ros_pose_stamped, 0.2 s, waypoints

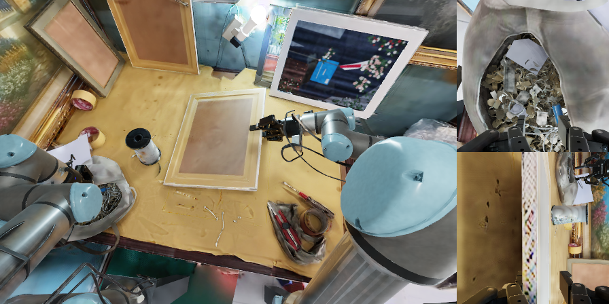R 599 -47 105, 4 90 -43, 2 43 90, 45. L 303 477 88, 0 0 -100, 99 17 0, 44. Camera 153 6 776, 46 5 -89, 11 -99 0
right_pose: {position: {x: 0.5985, y: -0.0470, z: 0.1050}, orientation: {x: 0.019, y: 0.847, z: 0.532, w: 0.013}}
right_gripper: {position: 0.0452}
left_pose: {position: {x: 0.3030, y: 0.4766, z: 0.0883}, orientation: {x: -0.644, y: -0.765, z: 0.001, w: 0.002}}
left_gripper: {position: 0.0439}

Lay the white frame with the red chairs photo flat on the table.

right_pose: {position: {x: 0.5963, y: -0.0580, z: 0.0585}, orientation: {x: 0.020, y: 0.843, z: 0.538, w: 0.013}}
right_gripper: {position: 0.0450}
left_pose: {position: {x: 0.3030, y: 0.4766, z: 0.0882}, orientation: {x: -0.644, y: -0.765, z: 0.001, w: 0.002}}
left_gripper: {position: 0.0443}
